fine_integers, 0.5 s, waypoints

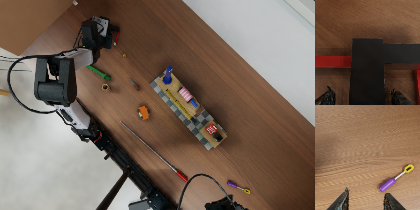R 237 -307 226, 75 -18 -63, -23 -97 0, 28. L 360 553 34, 57 44 -70, 54 -84 -9, 45. Camera 236 56 911, 7 8 -99, 72 -69 -1
23690,-30717,22633,27277,-3218,12954,2843,36020,55328,3445,-25579,-7018,-10312,4451

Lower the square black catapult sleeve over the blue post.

23696,-30707,22642,27277,-3202,12969,2946,36406,55404,2979,-25517,-7061,-10260,4562
